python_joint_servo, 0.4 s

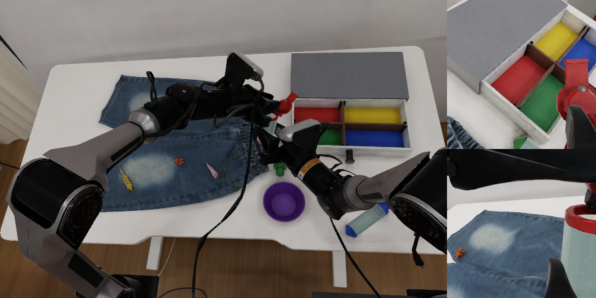R joints 44 119 -41 8 -63 20, 359 13 174, 77 60 -21, 50 -77 -39, 35. L joints -26 105 -68 -74 29 80, 393 6 239, 37 -71 -59, -77 -59 23, 18. Camera 1 1 856, 41 15 -90, 5 -99 -14
right.servo_j([0.773, 2.074, -0.717, 0.137, -1.104, 0.352])
right.gripper.move(0.035)
left.servo_j([-0.450, 1.828, -1.181, -1.294, 0.513, 1.404])
left.gripper.move(0.018)

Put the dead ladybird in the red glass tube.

right.gripper.move(0.000)
left.servo_j([-0.456, 1.817, -1.171, -1.351, 0.501, 1.454])
left.gripper.move(0.014)
